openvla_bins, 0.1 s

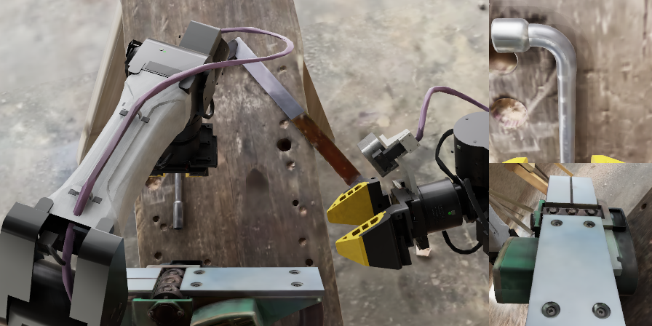R 114 78 715, -96 25 10, 3 -26 96, 94. L -95 9 842, -12 41 90, 99 1 13, 28. Camera 839, 0 -35 -94

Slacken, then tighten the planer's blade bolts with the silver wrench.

128 127 128 128 128 128 255 130 123 119 132 129 128 77
